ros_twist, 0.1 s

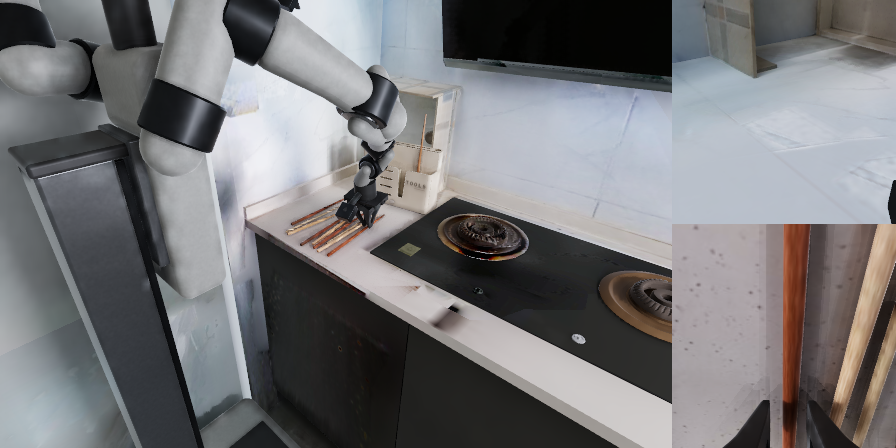R 476 -48 16, 15 1 -99, -13 99 -1, 15. L 401 156 502, 79 2 -61, -61 1 -79, 89. Camera -265 -654 557, 62 61 -49, 70 -72 -1

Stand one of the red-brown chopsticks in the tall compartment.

right_twist: {linear: {x: -0.003, y: -0.003, z: -0.007}, angular: {x: 0.00, y: 0.00, z: 0.00}}
right_gripper: {position: 0.016}
left_twist: {linear: {x: 0.000, y: 0.000, z: 0.000}, angular: {x: 0.00, y: 0.00, z: 0.00}}
left_gripper: {position: 0.089}
